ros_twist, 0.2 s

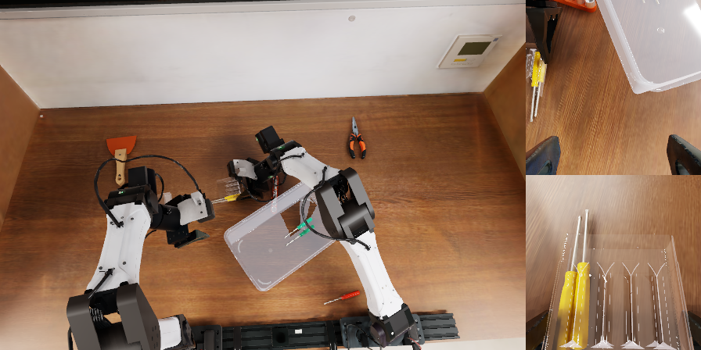R 420 103 15, -15 75 -65, 98 19 -1, 75. L 266 189 140, 11 -59 -80, -98 -21 2, 67. Camera -1 55 940, 45 -3 -89, -5 -100 1

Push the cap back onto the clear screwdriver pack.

right_twist: {linear: {x: 0.000, y: 0.000, z: 0.000}, angular: {x: 0.00, y: 0.00, z: 0.00}}
right_gripper: {position: 0.060}
left_twist: {linear: {x: 0.139, y: 0.231, z: -0.080}, angular: {x: 0.06, y: 0.08, z: 0.06}}
left_gripper: {position: 0.079}
